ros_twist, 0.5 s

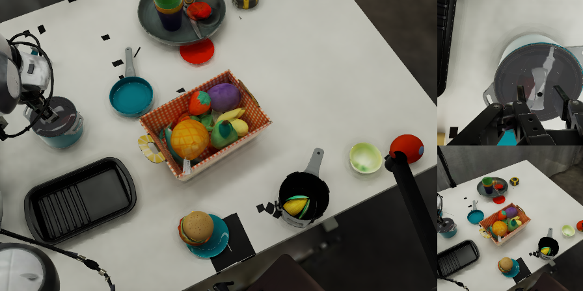R 758 -13 109, 1 -11 -99, 99 13 -1, 37. Camera 115 -58 1040, 34 -23 -91, -57 -82 0

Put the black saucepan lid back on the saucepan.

twist: {linear: {x: 0.000, y: 0.001, z: -0.011}, angular: {x: 0.00, y: 0.00, z: 0.00}}
gripper: {position: 0.033}
